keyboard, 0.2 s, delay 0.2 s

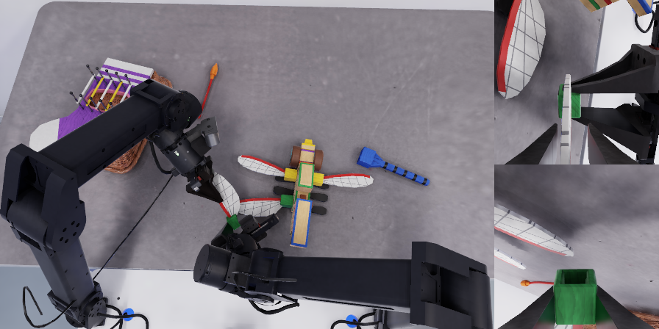R -26 754 194, -17 68 72, -81 32 -49, 24. L -59 708 235, 55 66 -51, 14 -68 -72, 19. Camera 824, 0 92 39, 100 0 0

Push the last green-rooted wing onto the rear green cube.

R> x15 L> w1 x19
